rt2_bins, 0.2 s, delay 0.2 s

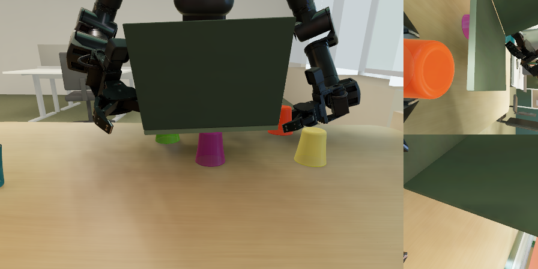R 365 -150 92, 54 58 -61, 73 -68 1, 107. L 149 236 48, 17 -92 -35, -98 -18 -1, 72. Camera 916 3 261, -95 -1 -31, -1 100 1

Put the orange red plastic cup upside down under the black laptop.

0 128 128 128 128 128 128 0 131 112 122 127 130 127 139
